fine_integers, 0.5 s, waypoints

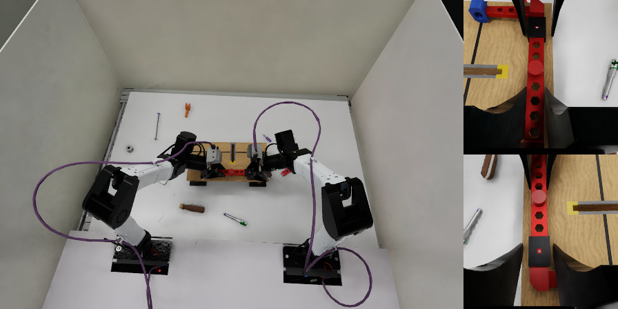R 287 -72 98, -4 88 -48, 100 2 -3, 40. L 287 29 96, 3 -93 -37, -100 -4 2, 22. Camera -108 -23 984, 47 2 -88, 5 -100 0
28720,-7163,9816,-15534,-15646,-8867,4039,28693,2850,9587,15236,-14426,10082,2190

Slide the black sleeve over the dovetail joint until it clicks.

29178,-9889,17263,-15891,-15518,-8840,4084,28990,2832,9115,15470,-14578,10149,1750
